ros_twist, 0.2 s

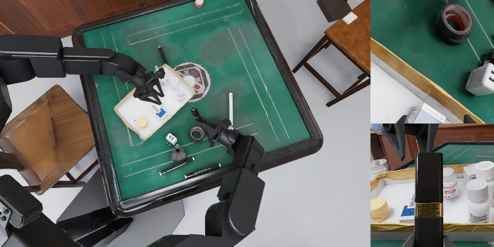R 501 -116 118, -2 100 -5, 99 2 -17, 17. L 477 59 133, 5 -73 -68, -84 -40 37, 37. Camera 292 -211 926, 20 16 -97, 60 -80 -1

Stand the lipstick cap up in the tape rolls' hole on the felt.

right_twist: {linear: {x: 0.002, y: 0.000, z: 0.002}, angular: {x: 0.00, y: 0.00, z: 0.00}}
right_gripper: {position: 0.012}
left_twist: {linear: {x: 0.000, y: 0.000, z: 0.000}, angular: {x: 0.00, y: 0.00, z: 0.00}}
left_gripper: {position: 0.036}
